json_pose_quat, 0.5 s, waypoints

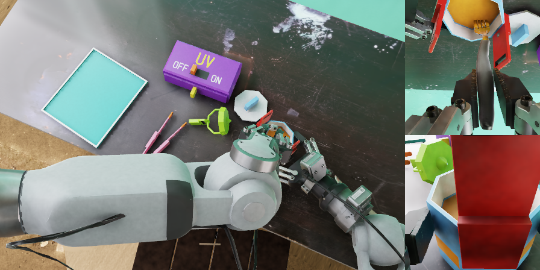R 643 -52 39, 56 77 -30, 81 -59 0, 78. L 624 -36 158, 61 -15 -78, 13 99 -9, 15. Camera 368 34 863, 28 8 -96, 28 -96 0
{"right": {"position": [0.643, -0.052, 0.039], "rotation": [0.270, -0.719, -0.364, -0.527], "gripper": 0.078}, "left": {"position": [0.624, -0.036, 0.158], "rotation": [0.326, 0.044, 0.942, -0.065], "gripper": 0.015}}

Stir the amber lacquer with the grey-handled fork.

{"right": {"gripper": 0.060}, "left": {"position": [0.595, -0.031, 0.158], "rotation": [0.325, 0.046, 0.942, -0.066], "gripper": 0.000}}
